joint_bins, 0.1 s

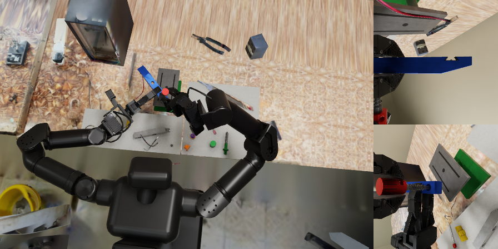R joints -95 -41 52 -110 31 -64 64, 432 0 300, 53 57 -63, -72 69 1, 29. L joints 88 108 71 -145 146 -33 -1, 476 49 215, 72 -69 -2, -20 -24 95, 26. Camera -20 -146 1445, 28 3 -96, 13 -99 0

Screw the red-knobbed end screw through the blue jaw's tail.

129 128 128 128 129 128 128 0 128 128 128 128 128 128 128 0
